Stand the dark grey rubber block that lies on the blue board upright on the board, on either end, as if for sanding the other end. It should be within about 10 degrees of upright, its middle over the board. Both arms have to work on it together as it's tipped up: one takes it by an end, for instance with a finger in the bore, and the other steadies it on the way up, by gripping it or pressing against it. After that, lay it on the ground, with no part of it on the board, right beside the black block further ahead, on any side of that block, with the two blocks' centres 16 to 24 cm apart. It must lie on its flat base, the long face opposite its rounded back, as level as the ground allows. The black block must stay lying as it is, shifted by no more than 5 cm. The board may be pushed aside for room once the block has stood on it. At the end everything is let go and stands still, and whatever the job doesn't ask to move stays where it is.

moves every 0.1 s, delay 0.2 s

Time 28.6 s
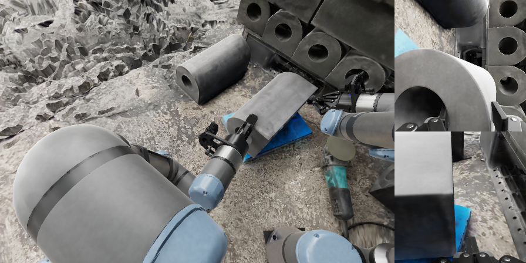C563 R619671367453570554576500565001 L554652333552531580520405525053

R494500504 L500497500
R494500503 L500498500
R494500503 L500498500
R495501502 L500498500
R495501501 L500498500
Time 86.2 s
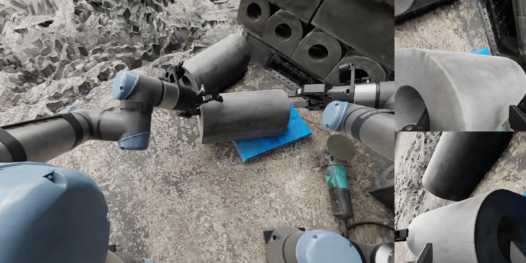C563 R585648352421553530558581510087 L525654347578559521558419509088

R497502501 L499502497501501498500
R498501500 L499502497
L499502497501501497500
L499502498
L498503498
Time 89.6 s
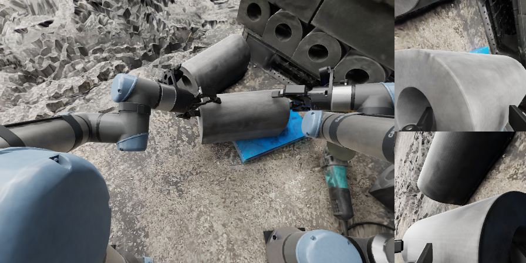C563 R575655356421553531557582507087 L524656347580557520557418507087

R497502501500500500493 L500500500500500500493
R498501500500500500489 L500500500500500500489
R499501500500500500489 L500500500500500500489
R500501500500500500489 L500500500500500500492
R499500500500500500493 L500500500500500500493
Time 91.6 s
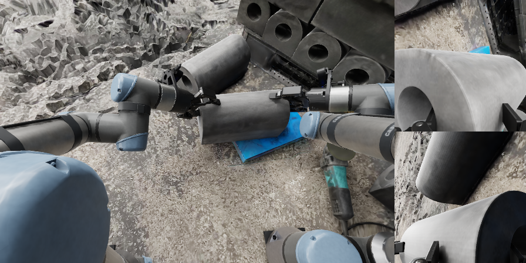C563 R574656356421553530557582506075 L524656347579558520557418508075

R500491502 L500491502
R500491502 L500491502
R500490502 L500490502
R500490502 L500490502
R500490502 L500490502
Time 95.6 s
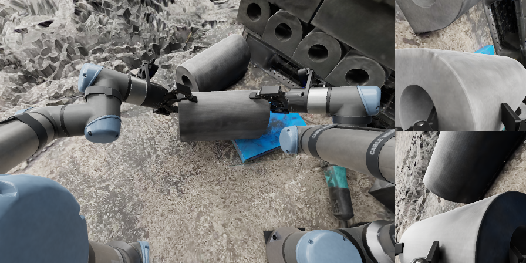C563 R557653353424554535558581501074 L505653347580558515558419506073

R500498502 L504498502501499501460
R503498504 L508498501
R507497506 L513497499
R508497505 L511497499
R512497507 L516497497
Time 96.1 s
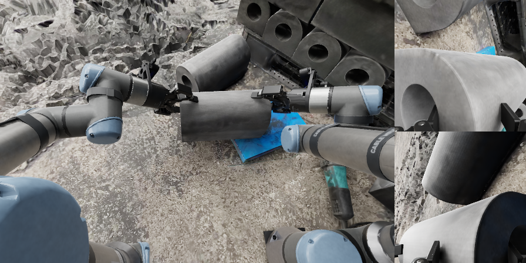C563 R558653354424554536558581501073 L505653347579559516559419507072

R510497505 L512497498
R507497504 L509498499
R504496503 L506498500
R501496502 L504498500
R500496502 L503498500
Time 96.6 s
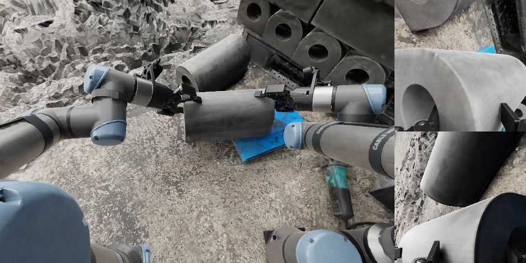C563 R561653355424554536558581501073 L508653347579559517559419507072

R500496501 L502498500
R499496501 L502498501
R499496501 L502498501
R499496501 L502498501
R499496501 L502498501
R499496501 L502498501
R499496501 L501498501
R497496501 L499498501
R495496501 L497498501
R492496501 L494498501501501499490
R489496500501501500490 L491497502
R487495499 L489497502501502499490
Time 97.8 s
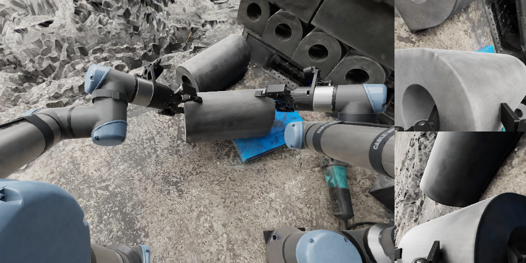C563 R562653355424554536559581501073 L508653347579559517559419507072

R485495498501502501490 L487496502501503499490
R485494497501503501490 L486495503501504499490
R484493497502503501490 L486495504501504500490
R484493496502504501490 L486495504501505500490
R484493496502504500490 L486495504501505500490
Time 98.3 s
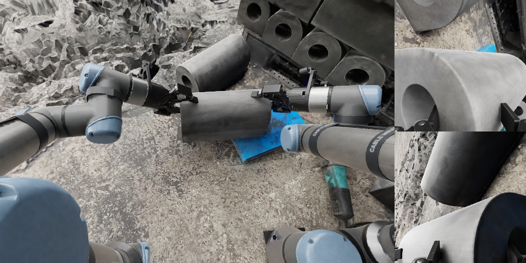C563 R558653355425555537559581499073 L505653347580559515559419506072

R484494495501505500490 L485495505501505500490
R484494495501505500490 L485495505501505499490
R484494495501505501490 L485495505501505499490
R484494494501505501490 L486496506501506499490
R484495494501505501490 L486496506501506499490
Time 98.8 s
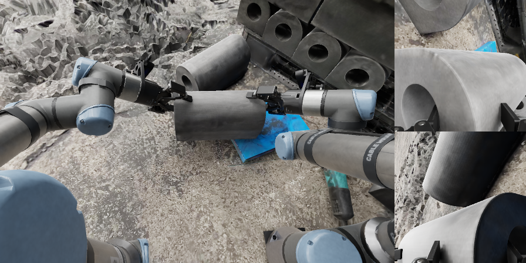C563 R554653353427555541559581497073 L500653348580559511559419503072

R484495494501505501490 L486497507501506500490
R483495494501506501490 L486497507501506500490
R483495495502506501490 L486498507501506500490
R483495495502506501490 L486498508501506500490
R483495495502506501490 L486498508501507500490
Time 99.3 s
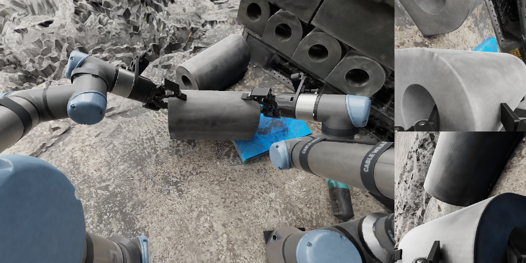C563 R550652352429555545558581493073 L496652349581559506559419499072

R483495495501506501490 L487498508501507499490
R483495495501506501490 L487498508500507499490
R483495495501506501490 L487499508500507499490
R483495495501506501490 L488498508500507499490
R483494496501507501490 L488498509500507500490
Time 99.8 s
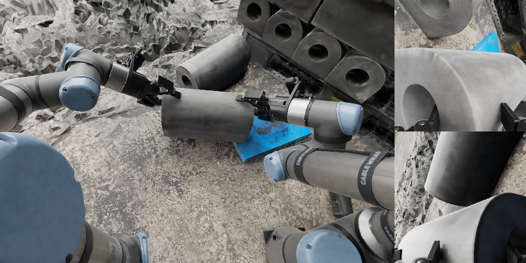C563 R545653350432554550558581489073 L491652351581559501559419495072

R483494496501507501490 L488498509501507500490
R483494496501507501490 L488498510501507500490
R483494496502507501490 L489499510501507500490
R483495497502506501490 L489499510500507499490
R483495497502506501490 L489499510500507499490
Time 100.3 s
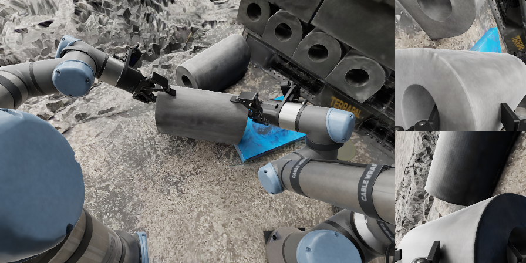C563 R541652348436555554557581485073 L487652353581559495558419491072

R483494497501506501490 L489499510500507499490
R483494497501507502490 L489499511500507499490
R483494498501507502490 L490498511500507499490
R483494498501507502490 L490498511500507500490
R483494499501507502490 L491498511500507500490
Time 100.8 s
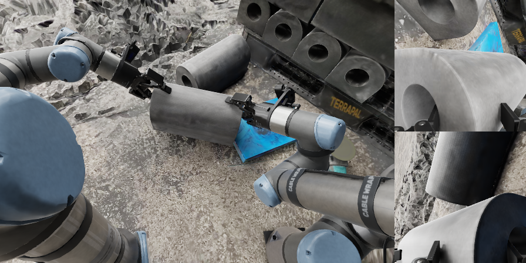C563 R536653347441555559556581481073 L483653356580559489557419487072

R483494499501507502490 L491499511500507500490
R483494499501507501490 L491499512500507499490
R483494499501507501490 L491499512500507499490
R483494499501507501490 L492499512500507499490
R483494500501507502490 L492499512500507499490
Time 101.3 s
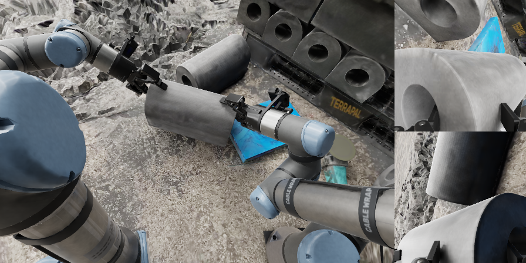C563 R532653347445555563554581477073 L479652360579559484557419483071

R483495500501507502490 L492499512500507500490
R483495500501507502490 L492499512500508500490
R484495501501507502490 L493499512500508500490
R484495501501507502490 L494499512500508500490
R484494501501507501490 L494499512500507499490
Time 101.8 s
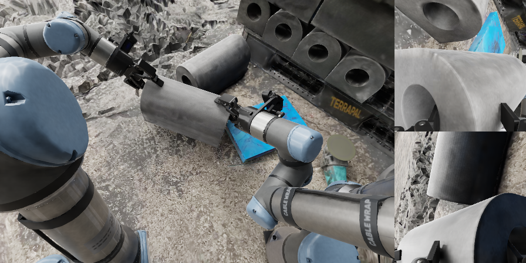C563 R528653346450555567552581473073 L476652363578559478555419478071

R484495502501507501490 L494500512500507499490
R485495502501507501490 L494500513500507499490
R485495503501507502490 L495499513500507500490
R485495503501507502490 L495499513500507500490
R485495503501507502490 L495499514500507500490
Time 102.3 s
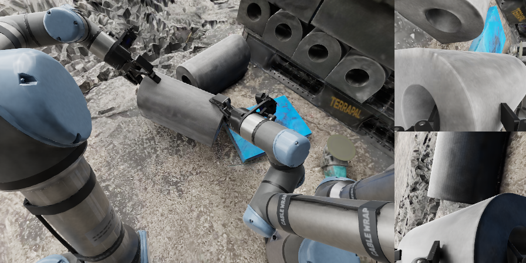C563 R524653347455555571550581469073 L474652367576559472553419474071

R484495504501507502490 L495499514499507500490
R485495504501507502490 L495499514499507500490
R485495504501507501490 L496499514499507500490
R485495504501506501490 L496499514500507499490
R485495505501506501490 L496500514500507499490
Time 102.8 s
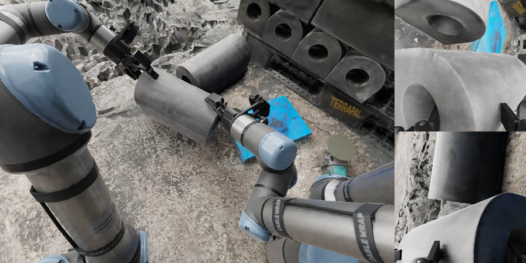C563 R520653347460554574547581466073 L471652371574559467551419471071

R485495505501506501490 L496500514500507499490
R485496505500506502490 L497500514500507500490
R486497505500507502490 L497500514500507500490
R486498506500507502490 L497501514500507500490
R486499506501507502490 L498502514500507500490
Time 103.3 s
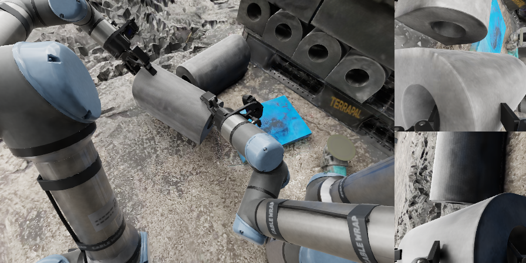C563 R517653348466554576545581463073 L470652376571559462549419467071

R487499506501506501490 L498503514500507500490
R487500507501506501490 L498503513500507500490
R487500507501506501490 L498504513499506500490
R487501507501506501490 L498504513499506499490
R488501507501506501490 L499505513500506499490
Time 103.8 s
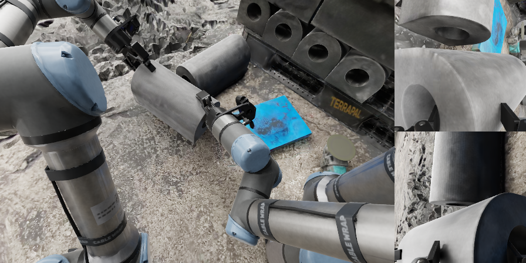C563 R513653350471554579542581460073 L468653380568559457547419464071

R488502507501506501490 L499505513500506499490
R489502507501506502490 L500505513500506499490
R489502508501506502490 L500505513499506500490
R489502508500506502490 L500505513499506500490
R489502508500506502490 L500505512499506500490
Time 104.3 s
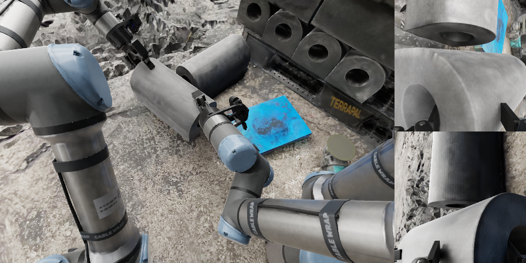C563 R510655352475554580540581457073 L467655385566559453544419461071

R491500506500504501490 L500504509499504500490
R492500506501504501490 L501504508500504500490
R492500507501504501490 L501504508500504500490
R493500506501503501490 L501503507500503500490
R493500506501503501490 L501503507500504499490
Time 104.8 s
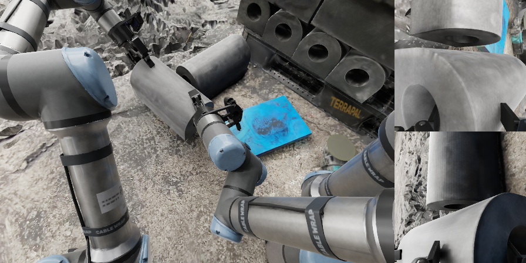C563 R508657353479555581538581455073 L466657389563559450543419459071

R493500506501503501490 L501503507499503499490
R493499506501503501490 L501502507499503499490
R494499506501503502490 L502502505
R494498505501503502490 L502501505499503500490
R494498505501502502490 L502501505
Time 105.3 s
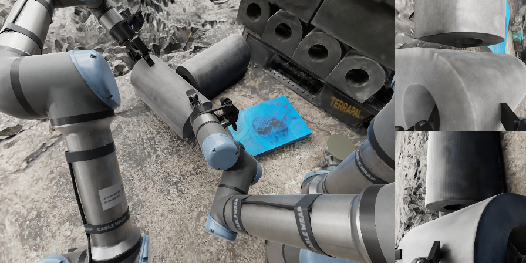C563 R506658355482555582537581454073 L466658391562559448541419458071

R495498505 L502501504
R495498505501502501490 L502501504
R495497505 L502501503500502500490
R495497505 L502500503
R496497504 L502500503
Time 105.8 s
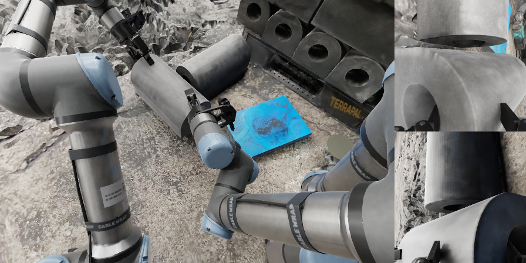C563 R505659356483554582536581454073 L465659393561559447541419457071

R496497504501502502490 L502500503
R496497504 L503500503499502499490
R496497504 L503500503
R496496504 L502500502
R496496504501502501490 L502499502
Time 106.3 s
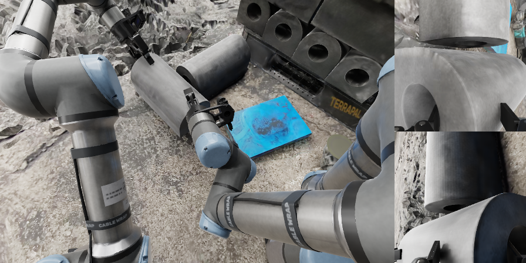C563 R504659357484554582535581453073 L465659394560559446540420456071

R496496505 L502499502499502500490
R496496505 L502499502
R496496505 L502499502
R496496504 L502499502
R497496504 L503499501
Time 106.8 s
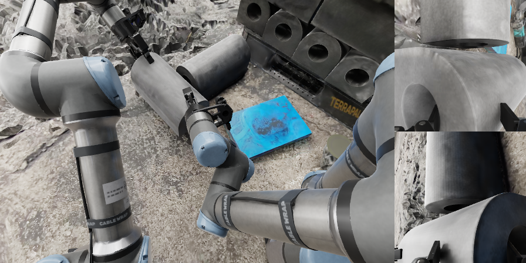C563 R504659357485554583534581453072 L465659396560559445539419456071

R497496503 L503499500
R498496502 L503499499
R498496502 L503499499
R498496502 L503499498
R498496502 L503499498
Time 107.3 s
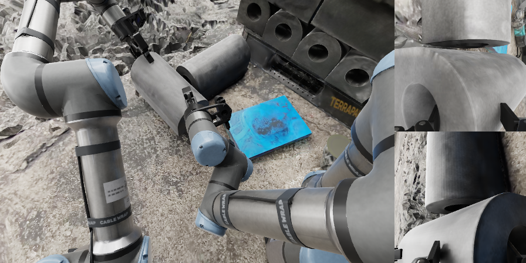C563 R503659358486554583534581453072 L465659397559559445539419456071

R498496502 L503499498
R498496502 L503499498
R498495502 L503498498
R498496501 L503499498
R499497501 L503500499
R499498501 L503501500
R500499501 L503501500
R501500501500501502490 L503502501
R502501501 L504503502
R503501502 L504504503500501499490
R503502503 L505504503
R503502503 L505504504
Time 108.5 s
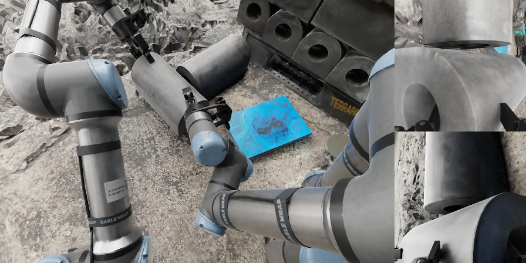C563 R504660358486554583534581453072 L465660397559559445539419456071

R503501503 L504503503
R503501503 L503503503
R502501503 L503503502
R502501502 L503503502
R502501502501501500490 L502503502
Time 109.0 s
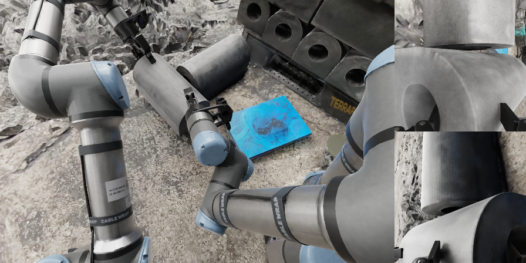C563 R504661359486555583533581452072 L466662398559558444538419456071

R502501502 L502503502
R501501502 L502502502
L501502501
R500501501 L501502501
R500501501 L501502501
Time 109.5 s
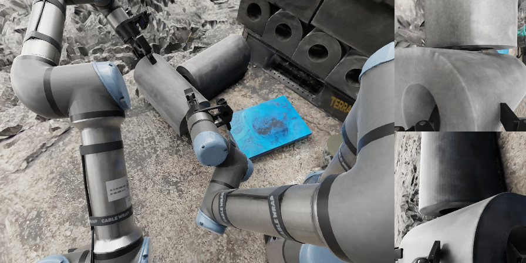C563 R505662359486555583534581452072 L467663398559558444538419456071

R500501501 L500503501
R501502500 L500503501
L500503501
R501502500 L500504501
R501502500 L500504501
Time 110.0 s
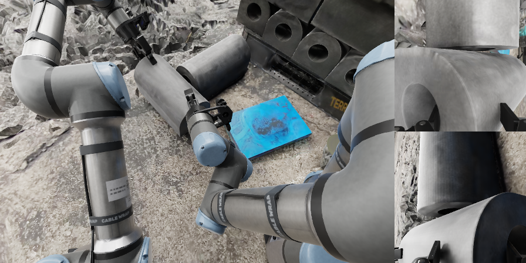C563 R505663359486554583534581452072 L467664398559558444538419456071

L500503501
L499503501
L499503501
L499503501
L499502501
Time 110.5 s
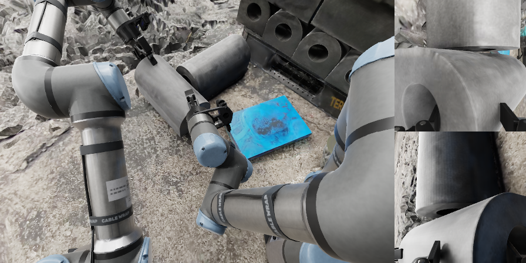C563 R505664359486554583533581452072 L467664398559558444538419456070

L499502501
L499502501
L499502501
L499502501
L499502500
L499502500
R500500499
R500500499500500501514 L499502499500501500514
R500500498 L500501499
R500500498500500501508 L500502499500501500508
R500501499500500500508 L499502499500501500508
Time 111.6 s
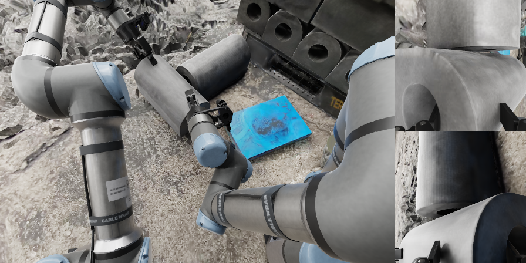C563 R505664359486554583533582453072 L467664398559558444538419456070

R500501499500500500516 L500502499500500500514
L500502500
R501498497500500500505 L498500502500500500508
R501496494500500500508 L496496504500500500509
R502493488497500499500 L492492508502500503500
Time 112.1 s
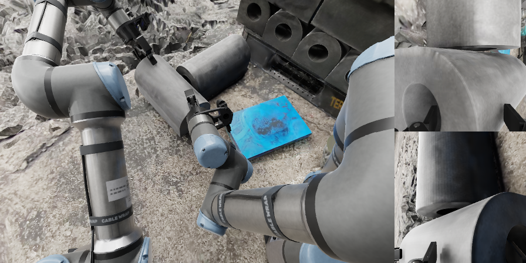C563 R505664359486554583533582453081 L467664398559558444538419456082

R503489484494500499500 L488490511504500505500
R503487480488500498500 L485487513508500509500
R503485479484500498500 L484485514511500512500
R503478482479500497500 L486477513515500516500
R503471486476500496500 L489469510518500518500
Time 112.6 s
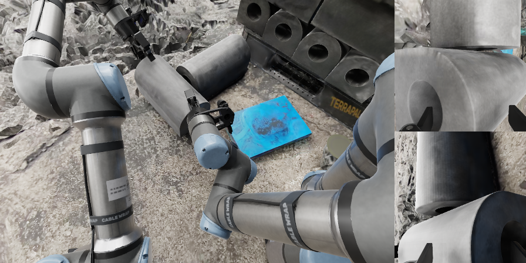C563 R506662355487558581533579449087 L465662401556562446541422453087

R503462491474501496500 L494461506518500519500
R502454496474501496500 L497454503518500519500
R502462498480501497500 L499463501514500514500
R502472499487500498500 L500473500510499509500
R502483499493500499500 L500484500506499505500
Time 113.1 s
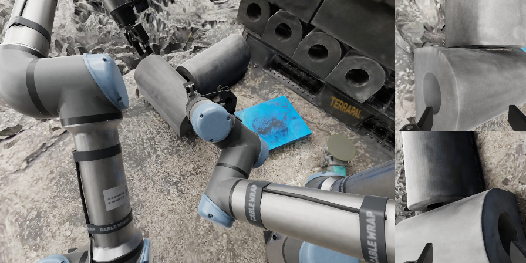C563 R506654351490576564536563432087 L462653403543579457553439441087

R502490500496500500500 L500491500503499503500
R501495500 L500495500
R501497500 L500497500
L500498500
hold
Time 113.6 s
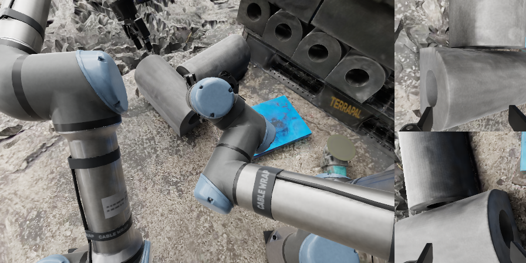C563 R507648351491581557537556426087 L462648403538585463557447438087

hold
hold
hold
hold
hold
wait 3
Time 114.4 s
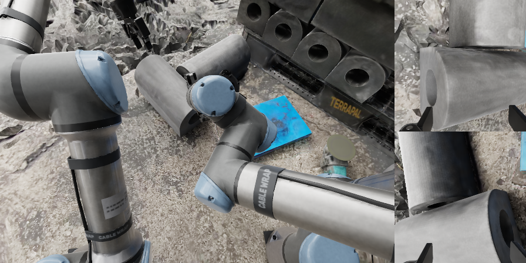C563 R507648351490582557537556426087 L462648403538585463558447438087

hold
hold
hold
hold
hold
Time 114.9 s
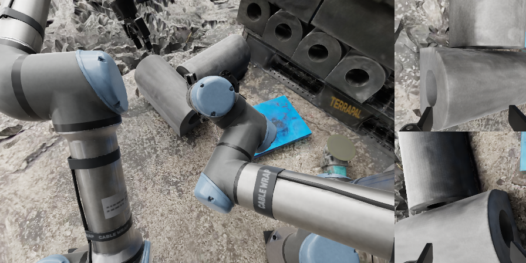C563 R507648351491582557537556426087 L462648403538585463558447438087

done
